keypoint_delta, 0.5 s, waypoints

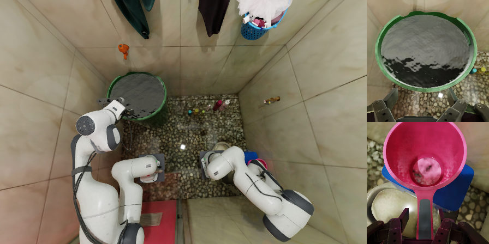R 659 1231 -174, 27 95 14, 47 0 -88, 55. L -359 732 262, -4 88 48, 100 0 8, 87. Camera 1544, 2 97 25, 100 -2 0

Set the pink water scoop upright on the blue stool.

R496429503486500529516500472
